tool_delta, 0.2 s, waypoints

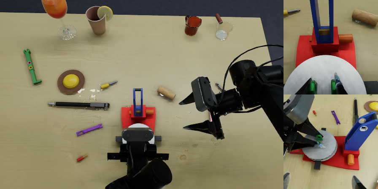R 117 593 216, -86 50 -11, -7 10 99, 69. L -11 695 180, 0 52 85, 100 1 -1, 27. Camera 746, 0 91 42, 100 0 0

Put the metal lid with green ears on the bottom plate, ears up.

R500500500500500500501 L506500501501502499473
